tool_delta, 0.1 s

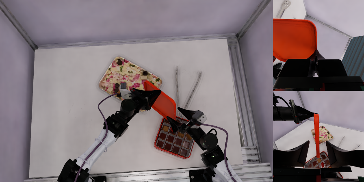R 172 1204 258, -64 -5 77, 75 17 64, 66. L 93 1150 341, 62 25 74, -10 -92 38, 2. Camera 1455, 0 96 29, 100 0 0

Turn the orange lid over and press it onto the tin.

R500500500500500500501 L499499499501500500498
